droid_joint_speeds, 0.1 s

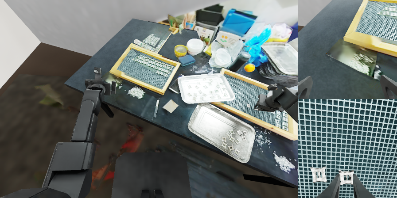R joints -23 50 29 -47 -62 -6 59, 493 -597 19, 10 -11 -99, -41 -91 5, 19. L joints 6 -9 0 86 1 -1 -34, 613 273 97, 85 8 -52, 1 -99 -14, 99. Torso joints 34. Base. Camera 220 24 602, 49 0 -87, 0 -100 0

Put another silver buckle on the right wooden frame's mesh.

[-0.03, 0.00, 0.00, 0.00, 0.01, 0.00, 0.00, 0.95, 0.00, 0.00, 0.00, 0.00, 0.00, 0.00, 0.00, 0.01, 0.000, 0.000, 0.000, 0.00]
